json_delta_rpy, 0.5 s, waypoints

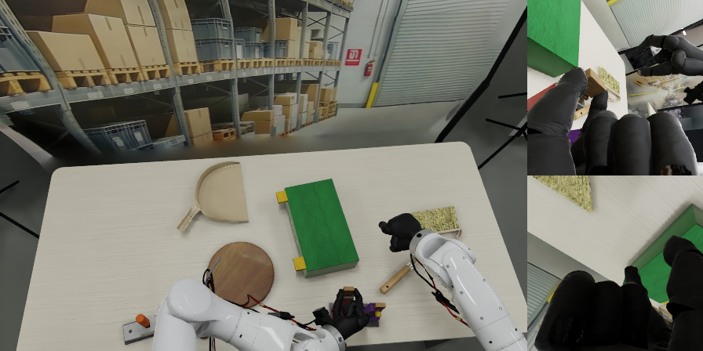R 470 -337 215, 0 31 -95, -100 -6 -2, 42, tips 5 -109 207, 11 -163 200, -3 -123 128, 10 -123 116, 29 -121 107. L 328 -191 188, 87 -2 -49, -3 -100 -1, 22, tips 1 129 219, -3 158 202, -14 122 126, 0 125 114, 14 123 106. Camera 61 51 1369, 49 -2 -87, -7 -100 -1

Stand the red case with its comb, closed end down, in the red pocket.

{"right": {"position": {"x": 0.2, "y": 0.2, "z": -0.5}, "grip": 0.46, "thumb": {"thumb_x": 0.2, "thumb_y": 0.1, "thumb_z": 0.0}, "index": {"index_x": 0.5, "index_y": 0.9, "index_z": -0.4}}, "left": {"position": {"x": 2.0, "y": -0.1, "z": -6.0}, "rotation": {"roll": -0.5, "pitch": -1.3, "yaw": -0.1}, "grip": 0.00, "thumb": {"thumb_x": -1.0, "thumb_y": 0.0, "thumb_z": 0.2}, "index": {"index_x": -0.1, "index_y": 0.1, "index_z": 0.1}}}
